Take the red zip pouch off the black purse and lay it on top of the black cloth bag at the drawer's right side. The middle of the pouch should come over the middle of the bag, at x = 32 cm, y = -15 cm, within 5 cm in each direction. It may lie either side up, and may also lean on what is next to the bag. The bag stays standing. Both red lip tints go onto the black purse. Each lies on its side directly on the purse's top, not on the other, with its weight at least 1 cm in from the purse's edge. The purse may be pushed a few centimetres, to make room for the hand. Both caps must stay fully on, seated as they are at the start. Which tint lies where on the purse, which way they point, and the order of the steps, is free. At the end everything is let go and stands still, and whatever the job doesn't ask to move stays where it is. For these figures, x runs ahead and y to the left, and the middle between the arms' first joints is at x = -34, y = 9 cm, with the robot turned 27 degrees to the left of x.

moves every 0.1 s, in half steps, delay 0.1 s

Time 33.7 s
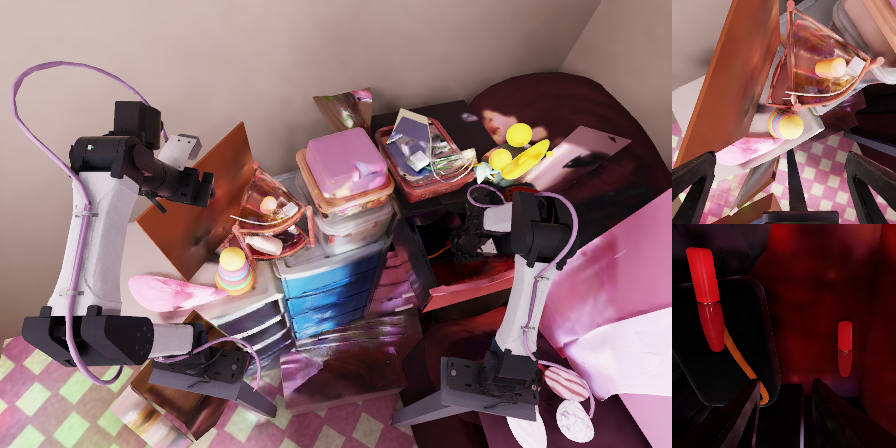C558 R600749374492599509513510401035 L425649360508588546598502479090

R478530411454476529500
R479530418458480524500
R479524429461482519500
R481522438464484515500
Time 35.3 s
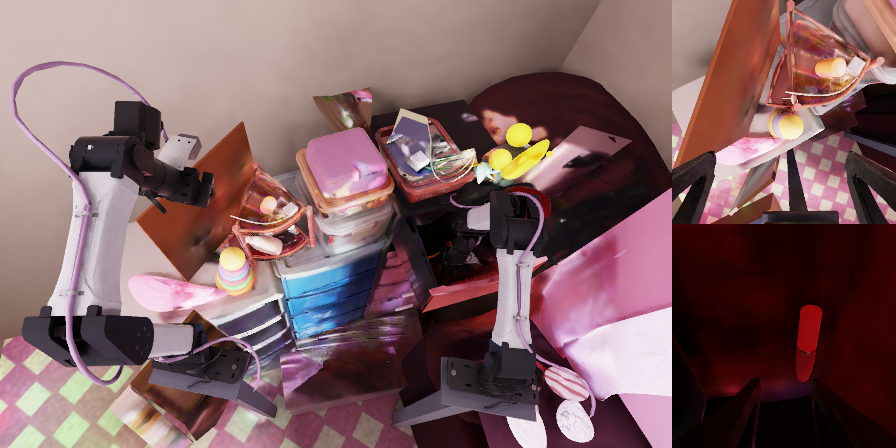C558 R594765362485595474529479407035 L425649360508588546598502479090

R503498469485500497500
R503498469485500497500
R503498469486500499500
R503498469486500499500
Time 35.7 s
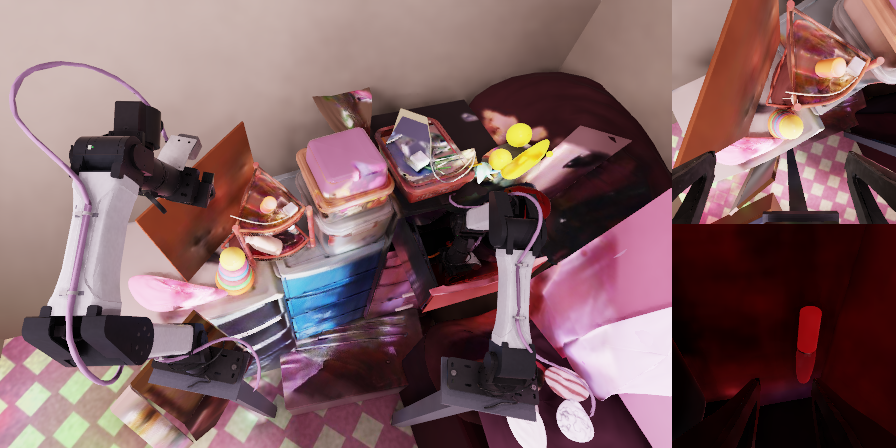C558 R594765363486595474528479406035 L425649360508588546598502479090

R500498467486500499500
R500498467486500499500
R500496467486500499500
R500496467486500499500
R502496467486500499500
R502498467486500499500
R500496467486500499500
R500496467486500499500
R500496467486500499500
R500496467486500499500
R500496467486500499500
R501498471487500498500
R502500475489500498500
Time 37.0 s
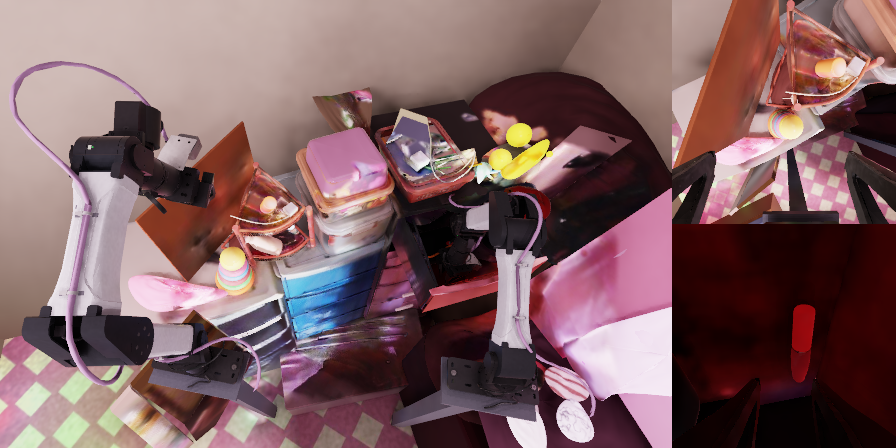C558 R594765361486595472528476407035 L425649360508588546598502479090

R501500484492500499500
R500500488
R501500492
R499500496
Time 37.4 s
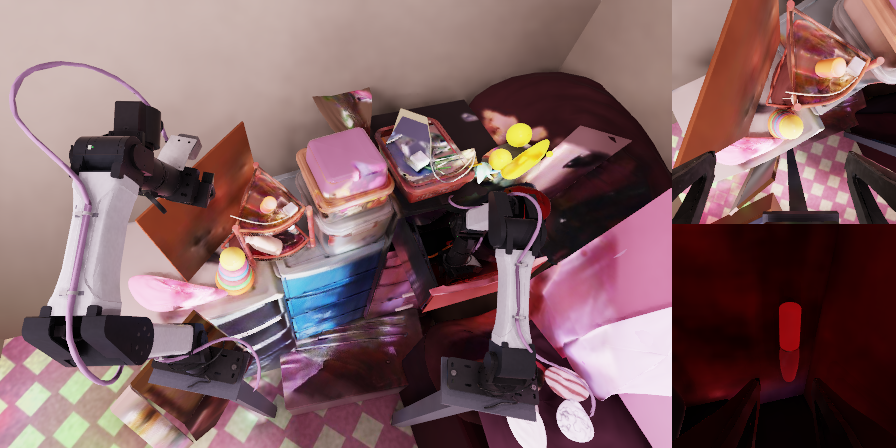C558 R594765359487594468528473408035 L425649360508588546598502479090

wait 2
R500506498500500502500
R500512498501500504500
R498512498
R498516502501498506500
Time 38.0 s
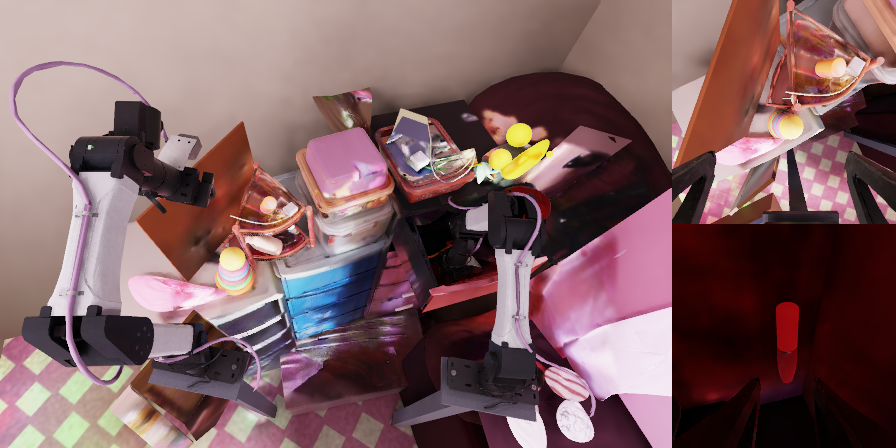C558 R594765358487594467528472408035 L425649360508588546598502479090

R499518504503498508500
R497516509505500507500
R497516507505500507500
R497518509507498507500
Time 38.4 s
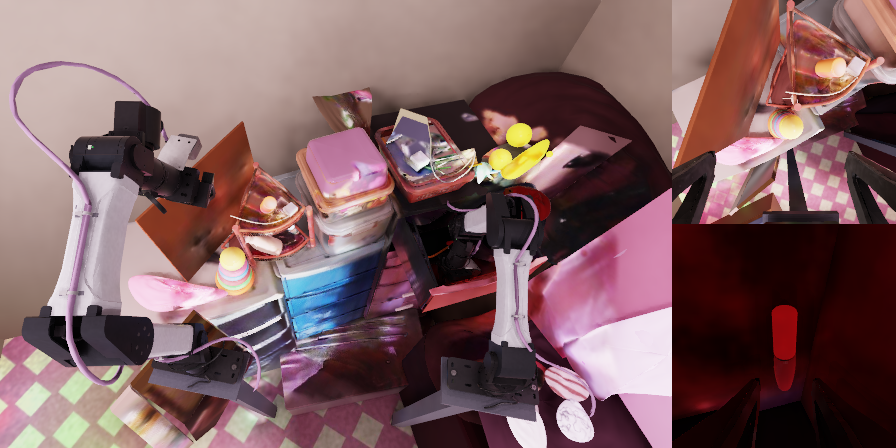C558 R594767357486593466528471409035 L425649360508588546598502479090

R497516507507498505500
R499518506505498505500
R499520504505500505500
R499516504505500505500
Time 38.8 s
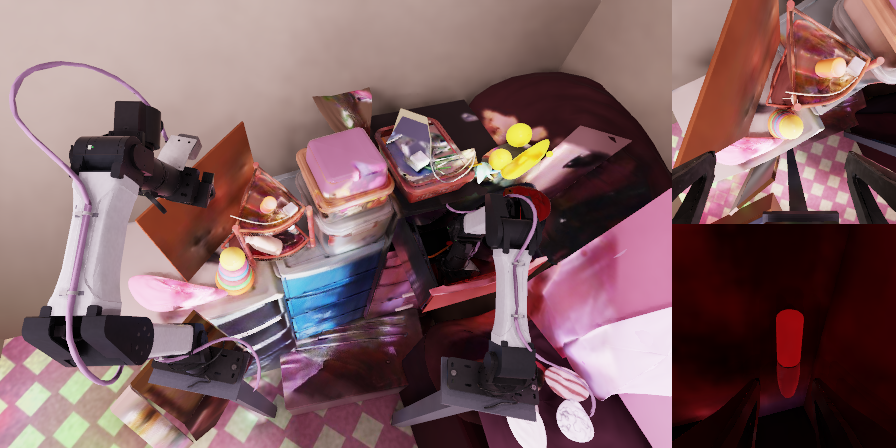C558 R593770357486593467529472408035 L425649360508588546598502479090

R499516506505500505500
R499516508507500505500
R499520508505500505500
R499522508505500505500
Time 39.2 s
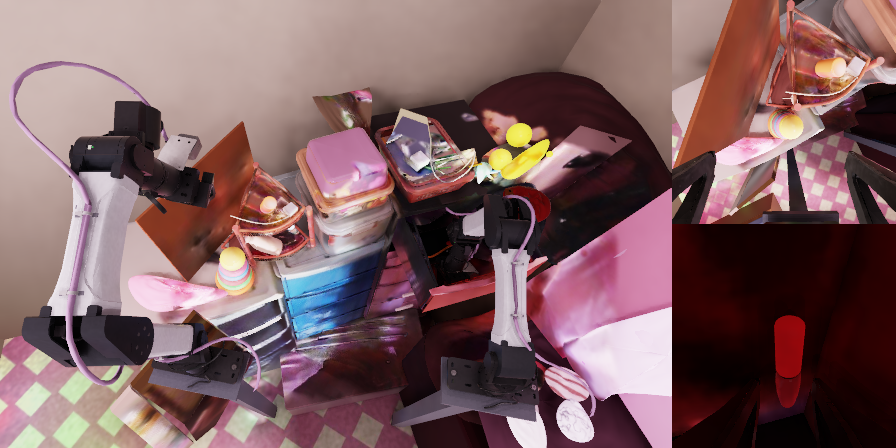C558 R593772357485593466529471409035 L425649360508588546598502479090

R499516508505500505500
R500500500500500500500
hold
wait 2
R502502500500500500474
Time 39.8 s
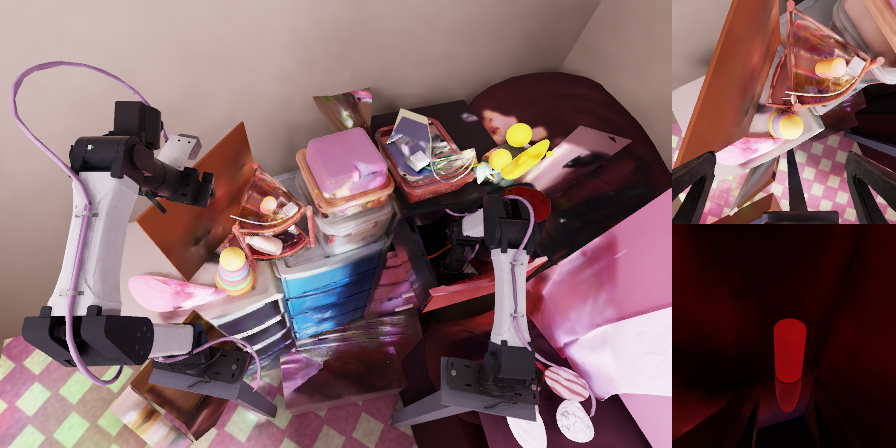C558 R593772356485593466529471409035 L425649360508588546598502479090

R502506500500500500474
R502506500500500500487
R502504502502500500494
R504478509503502504494
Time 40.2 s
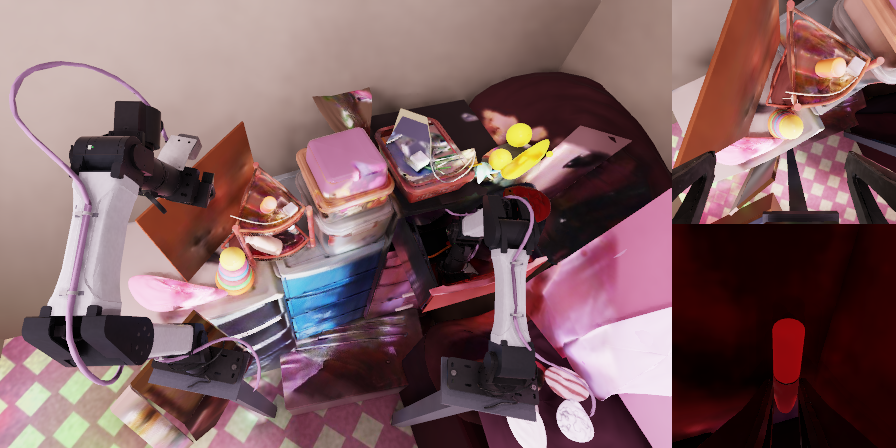C558 R593772356485593465529470409016 L425649360508588546598502479090

R503450518505502505494
R501444526509502506504
R496438535514502508500
R495442541520504509500
R497450537522504510500
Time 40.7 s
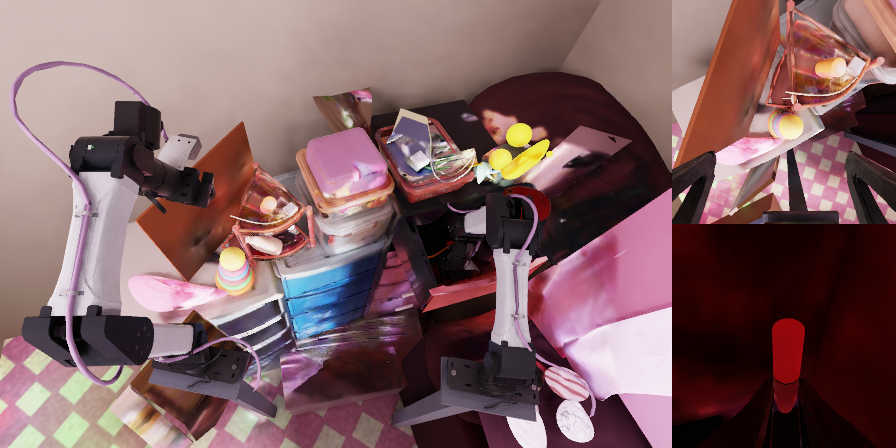C558 R593768358484593468528473408016 L425649360508588546598502479090

R498458533524506510500
R499464537528506511500
R498462545534506510500
R497458553538506509500
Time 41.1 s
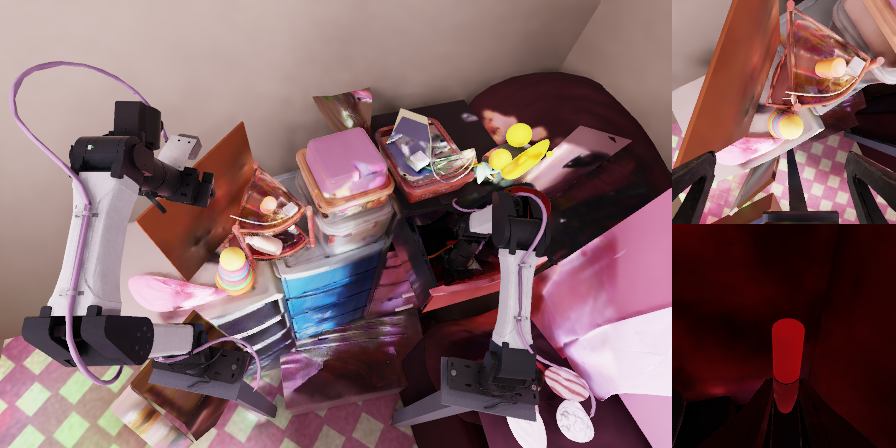C558 R593765358481594473526478406016 L425649360508588546598502479090

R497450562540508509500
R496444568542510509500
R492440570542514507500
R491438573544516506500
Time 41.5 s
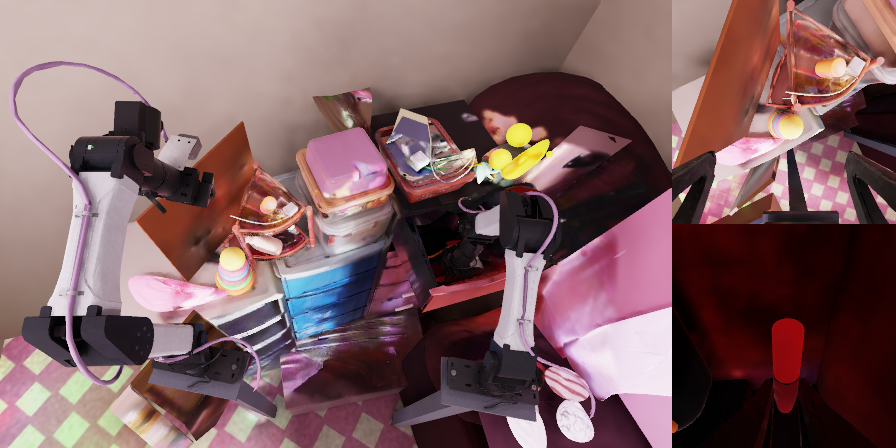C558 R593761362478596486523491403016 L425649360508588546598502479090

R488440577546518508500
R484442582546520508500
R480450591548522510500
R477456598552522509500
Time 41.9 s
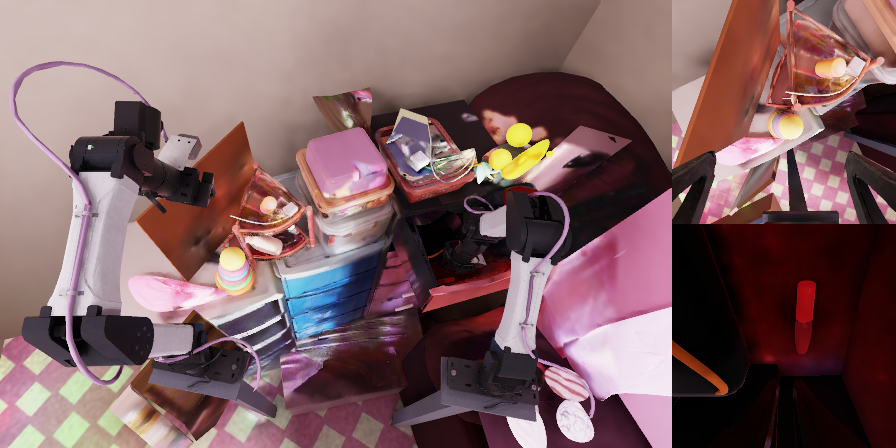C558 R592756366476597500516504401010 L425649360508588546598502479090

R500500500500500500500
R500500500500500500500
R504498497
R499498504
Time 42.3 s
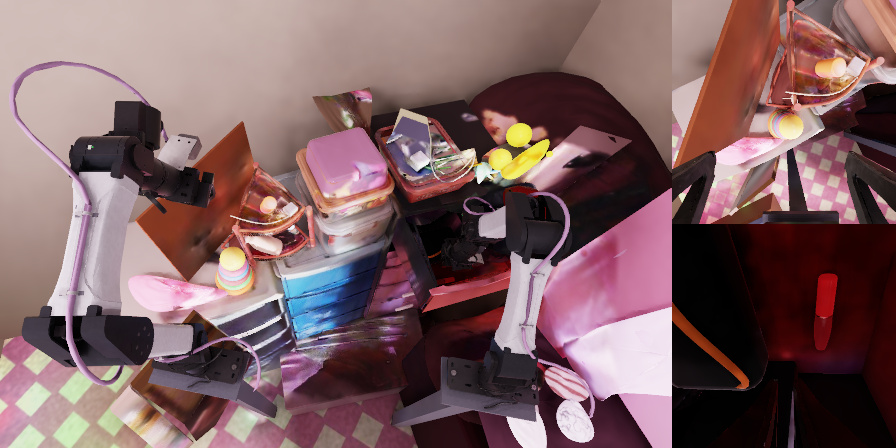C558 R591755370475597508510510401010 L425649360508588546598502479090

R501498506
R501498506
R501498506
R499498506
R501498506
R501498506
R501498506
R499498506
R501518496497494496526
R504534487493492495526
R507544482490490492514
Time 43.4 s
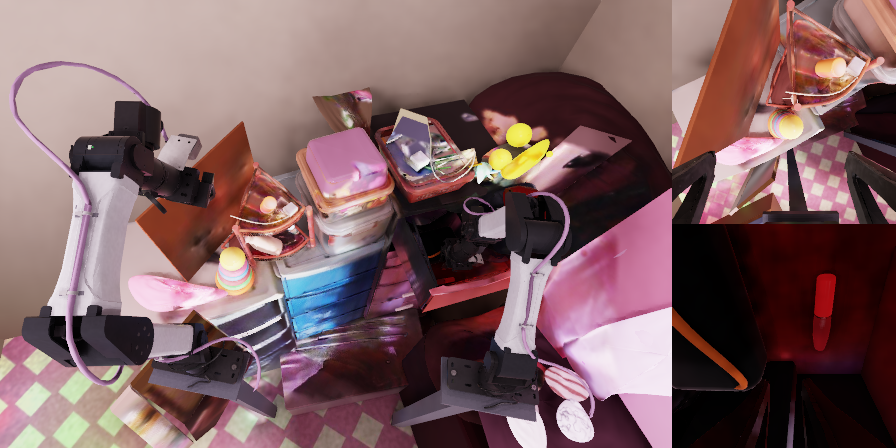C558 R591756369475597506510509401028 L425649360508588546598502479090

R508530488493492493500
R508520497497490492500
R505514503499490494500
R504518501497490494500
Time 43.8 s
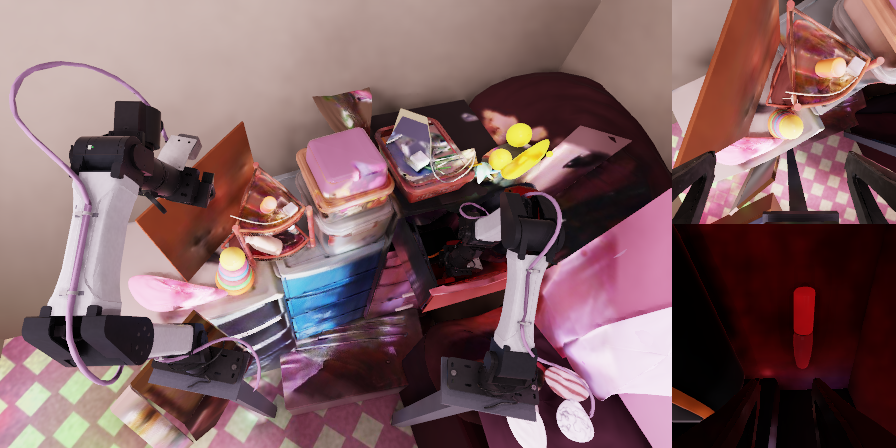C558 R592762366478598500513503401035 L425649360508588546598502479090

R503520495495492495500
R501518492495492495500
R501514494495492495500
R499514496497492494500
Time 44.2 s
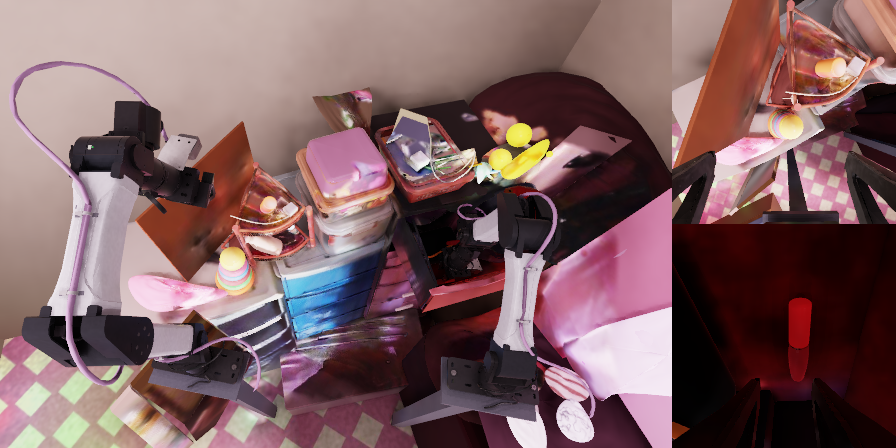C558 R593765365480598497515500401035 L425649360508588546598502479090

R500514498497492494500
R500508498499492496500
R500504500500494498500
hold
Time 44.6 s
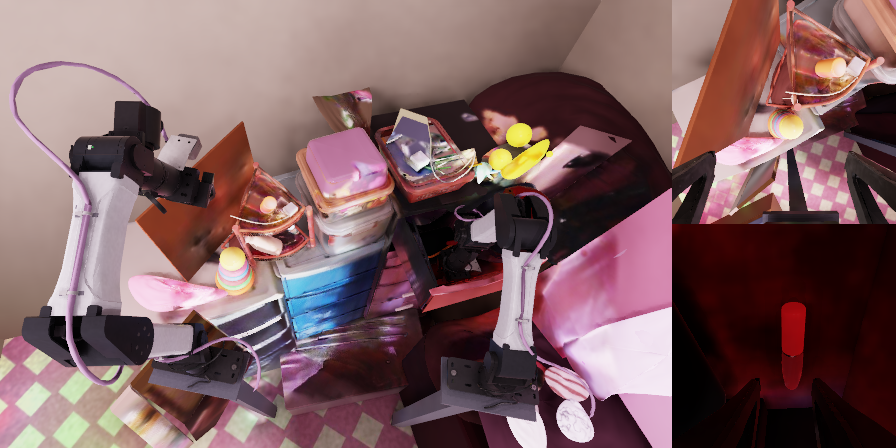C558 R593767364482598495517498401035 L425649360508588546598502479090

hold
hold
hold
hold
hold
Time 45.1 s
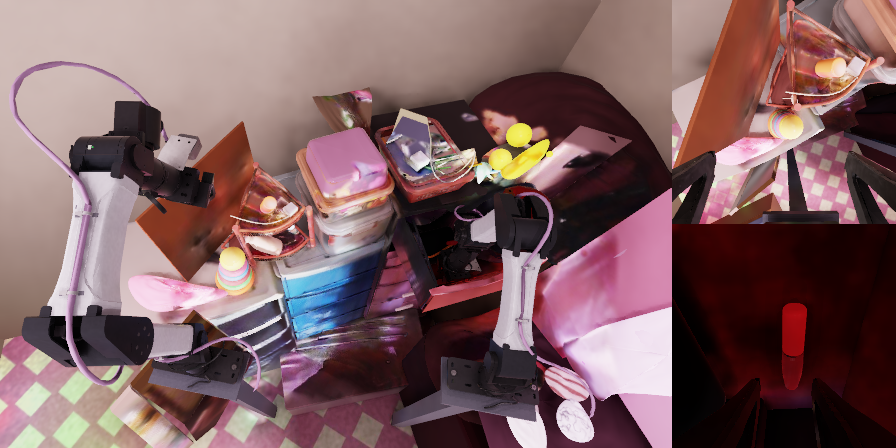C558 R593767364482598495518498402035 L425649360508588546598502479090

hold
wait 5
R498506502
R498512502502500500500
R498514502
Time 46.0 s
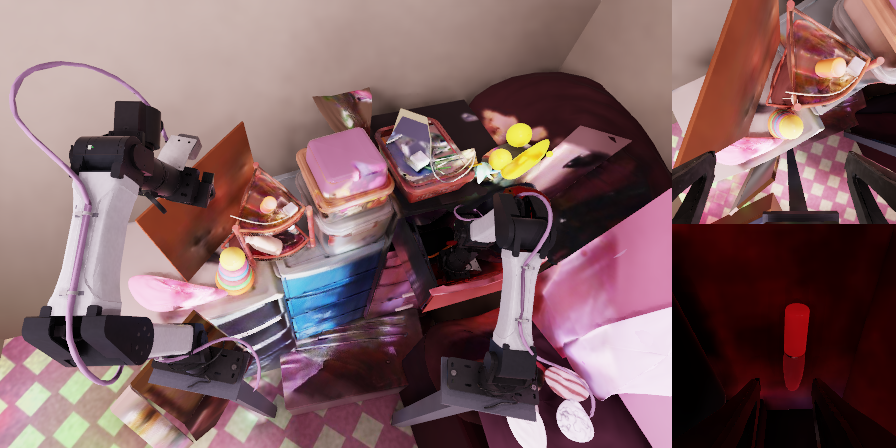C558 R593767364482598495519498402035 L425649360508588546598502479090

R499516504
R499516508
R500516510508500499500
R500516512508500499500
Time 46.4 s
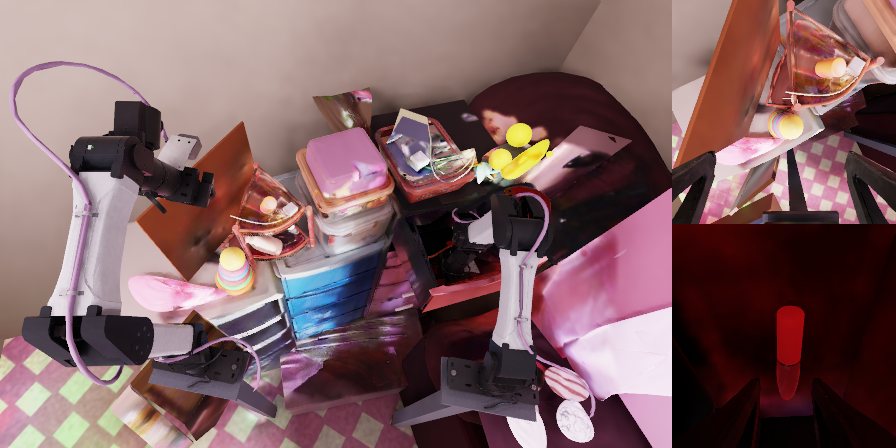C558 R592770363482598493519497402035 L425649360508588546598502479090

R500516512508500499500
R501516508
R501516508
R500516510
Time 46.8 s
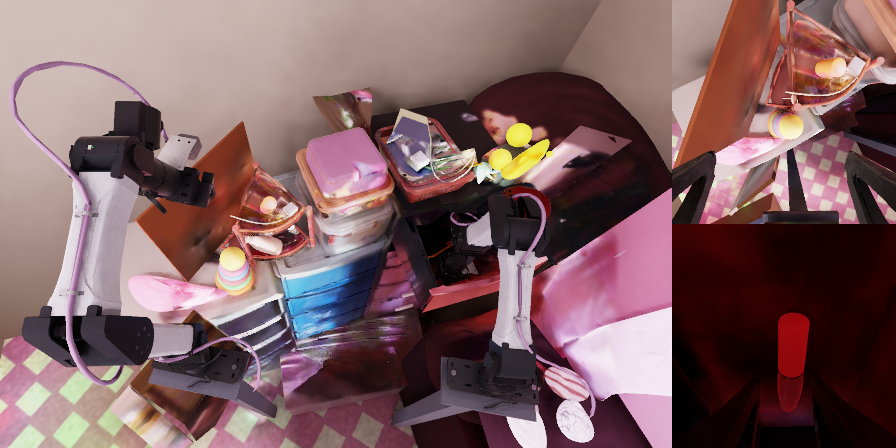C558 R592772363483598494519497402035 L425649360508588546598502479090

R501518514
R501518514
R501514514
R500500500500500500500
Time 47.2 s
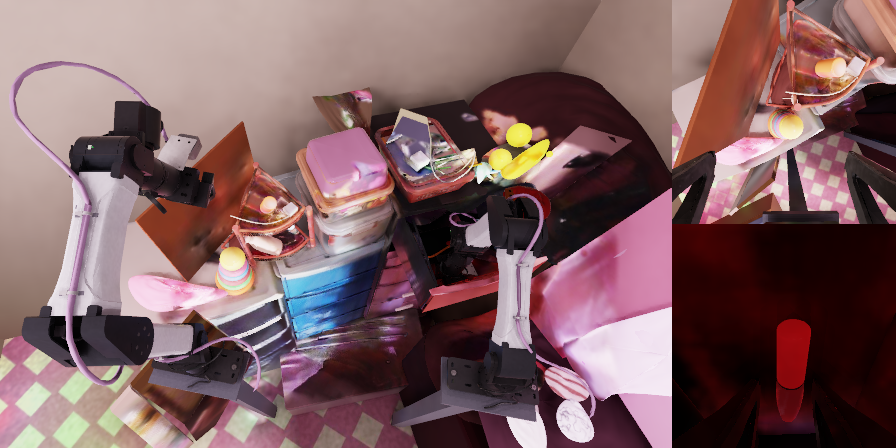C558 R592774363483598494520497402035 L425649360508588546598502479090

hold
R500498500
hold
R500500500500500500474
R500500500500500500474
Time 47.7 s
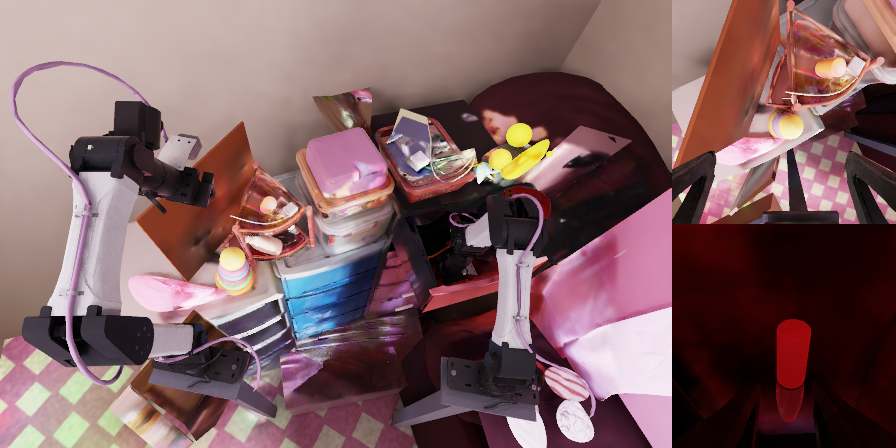C558 R592774363483598494520497402029 L425649360508588546598502479090

R500500500500500500487
R500500500500500500495
R500468502502502500495
R501438506502502500495
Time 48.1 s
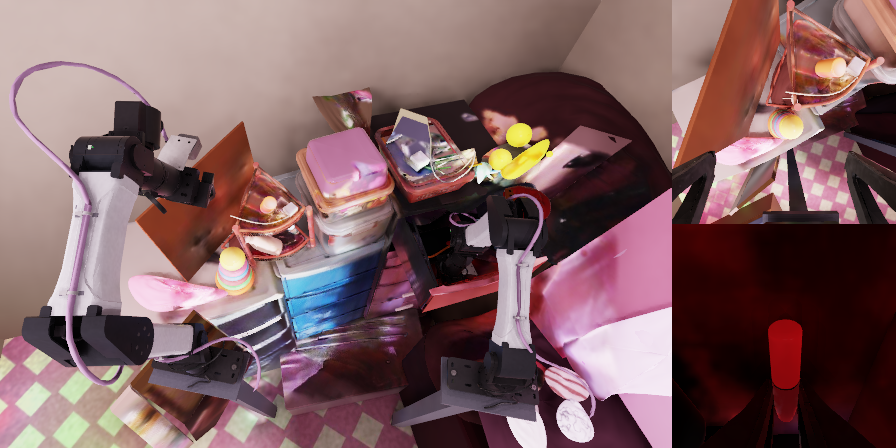C558 R592774363483598493520497402015 L425649360508588546598502479090

R496406525513508502505
R493378552527512501500
R487380573539516503500
R481398577541518505500
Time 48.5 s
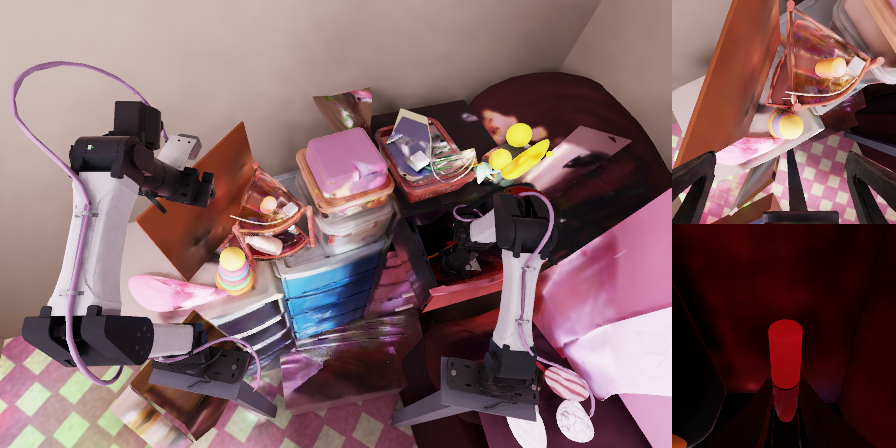C558 R592763365483599498518501402015 L425649360508588546598502479090

R478428579544520506500
R478450579544520508500
R482460568538518507500
R484466572538516507500
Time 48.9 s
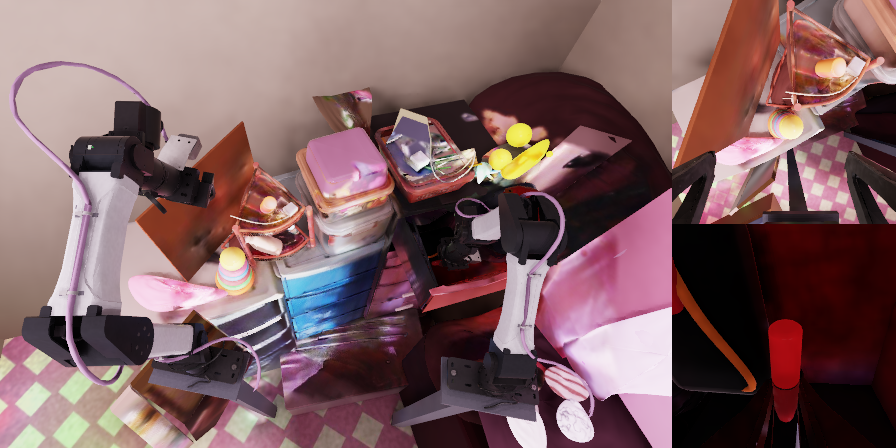C558 R589756372484598514511516402015 L425649360508588546598502479090

R485468574538514507500
R485470574538514507500
R487472561532510506500
R490482548526508508500
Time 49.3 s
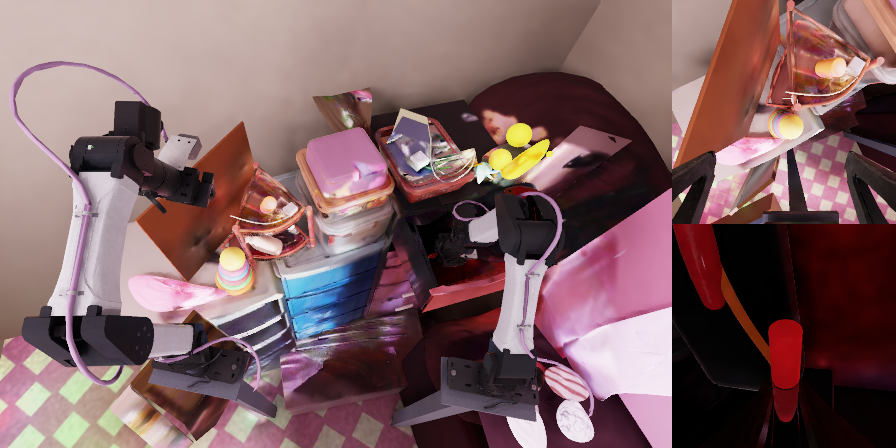C558 R587755379484595526506528404015 L425649360508588546598502479090

R493490538519506507500
R491500530518506507500
R492506524514506508500
R490510522513504506500
